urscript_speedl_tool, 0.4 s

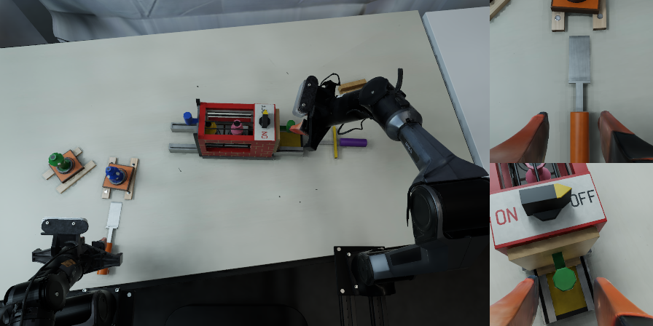R 139 728 361, -53 82 21, 33 -3 95, 36. L -308 770 85, -3 89 46, 100 5 -4, 35. Camera 869, 2 94 33, 100 -2 0

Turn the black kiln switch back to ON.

speedl(in_tool([0.055, -0.004, -0.047, -0.04, -0.23, -0.65]), a=5) # right
rq_move(163) # right
speedl(in_tool([0.000, 0.000, 0.000, 0.00, 0.00, 0.00]), a=5) # left
rq_move(165) # left
